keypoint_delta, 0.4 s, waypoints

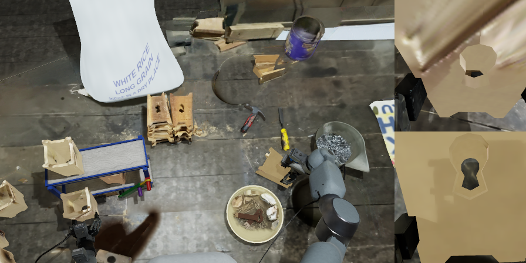R 415 1451 471, -22 97 14, 54 0 84, 85. L -450 1355 278, -25 35 90, 96 0 27, 77. Camera 1494, 1 90 43, 100 -1 0

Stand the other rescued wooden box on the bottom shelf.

R500500500513500521487500479 L482502583474499492528499507
